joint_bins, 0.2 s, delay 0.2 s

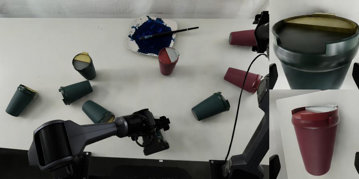R joints -24 135 -124 6 53 74, 570 -454 113, 49 -7 -87, -87 2 -49, 99. L joints -65 103 -60 1 45 92, 146 -2 54, 7 -7 -100, -33 94 -9, 99. Camera -2 -13 843, 38 10 -92, 6 -99 -8

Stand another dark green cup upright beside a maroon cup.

128 127 129 127 127 128 254 128 129 127 128 128 128 251
